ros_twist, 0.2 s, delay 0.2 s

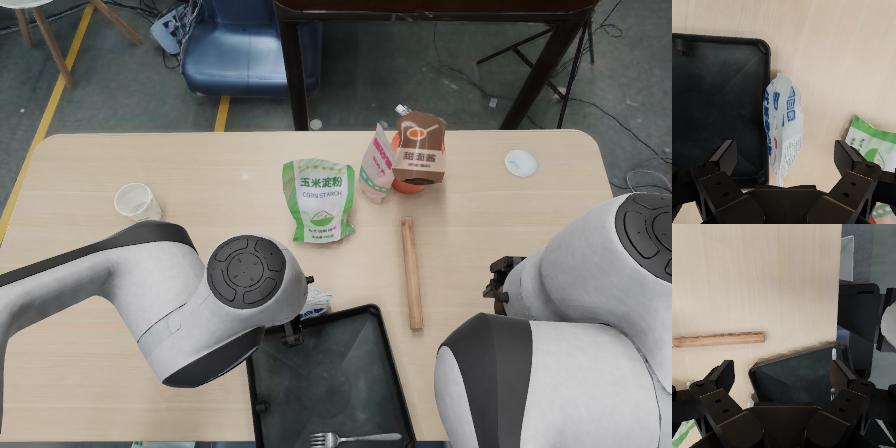R 335 -245 320, 0 -1 -100, -100 -3 0, 85. L 381 47 193, 14 1 -99, 94 32 14, 85. Camera 230 -49 882, 39 4 -92, 7 -100 -1

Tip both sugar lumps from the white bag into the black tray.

right_twist: {linear: {x: 0.000, y: 0.000, z: 0.000}, angular: {x: 0.00, y: 0.00, z: 0.00}}
right_gripper: {position: 0.085}
left_twist: {linear: {x: 0.001, y: 0.009, z: -0.054}, angular: {x: 0.00, y: 0.00, z: 0.00}}
left_gripper: {position: 0.085}
